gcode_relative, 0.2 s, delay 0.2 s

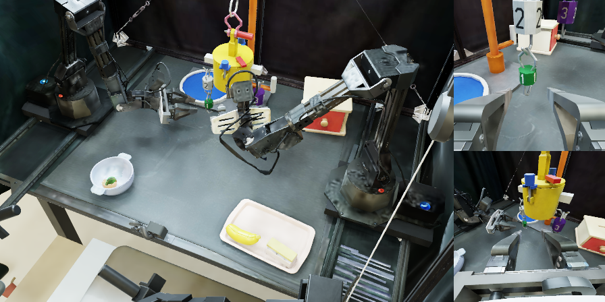R 8 -71 215, 78 58 -24, 60 -80 -1, 42. L 93 95 94, 54 -82 -17, -83 -55 1, 43. Camera -772 -386 948, 62 26 -74, 39 -92 0

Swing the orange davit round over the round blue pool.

T1 G91 G1 X41.2 Y-37.6 Z5.0 A-5.1 B4.4 C7.8 S42.2
T2 G91 G1 X-23.2 Y9.2 Z17.0 A1.7 B1.5 C0.1 S44.1
